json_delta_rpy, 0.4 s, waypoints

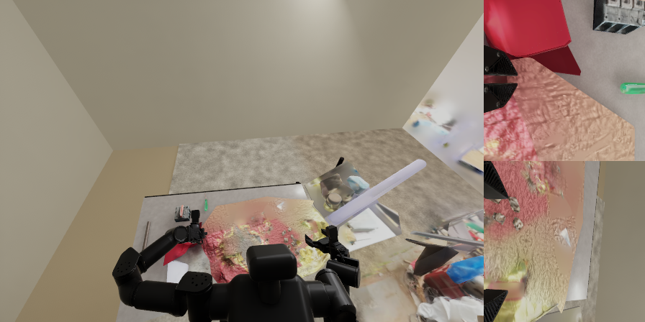R 369 -329 177, 77 24 -60, 28 -96 -2, 103. L 404 347 79, 33 3 -94, 11 -99 0, 9. Camera -117 77 1276, 71 0 -71, -1 -100 -1

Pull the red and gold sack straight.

{"left": {"position": {"x": 4.4, "y": -12.5, "z": 103.6}, "rotation": {"roll": 0.0, "pitch": -0.5, "yaw": 0.6}, "grip": 0.00}}
